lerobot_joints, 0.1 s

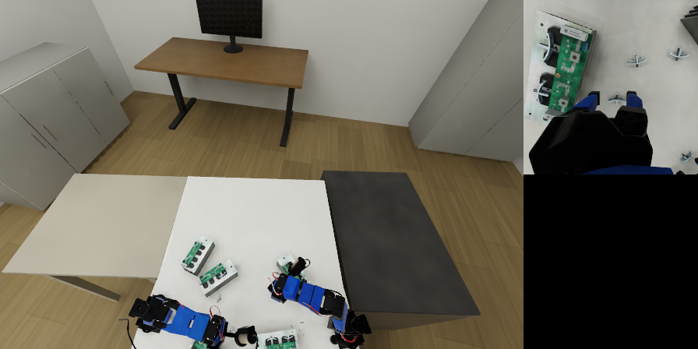R joints 33 21 -7 77 -21, 86 -87 38, -1 -1 -100, -71 -71 1, 35. L joints 4 18 -12 84 98, -37 81 57, 0 0 -100, 99 -10 0, 35. Camera -80 -37 876, 64 3 -77, 7 -100 1
{"right_j1.pos": 32.9, "right_j2.pos": 20.8, "right_j3.pos": -7.2, "right_j4.pos": 77.5, "right_j5.pos": -21.4, "right_grip.pos": 30, "left_j1.pos": 4.4, "left_j2.pos": 17.9, "left_j3.pos": -12.4, "left_j4.pos": 84.3, "left_j5.pos": 98.3, "left_grip.pos": 31}

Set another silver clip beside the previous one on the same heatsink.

{"right_j1.pos": 33.8, "right_j2.pos": 21.0, "right_j3.pos": -6.3, "right_j4.pos": 76.3, "right_j5.pos": -20.1, "right_grip.pos": 31, "left_j1.pos": 3.7, "left_j2.pos": 21.0, "left_j3.pos": -15.9, "left_j4.pos": 84.9, "left_j5.pos": 97.4, "left_grip.pos": 31}
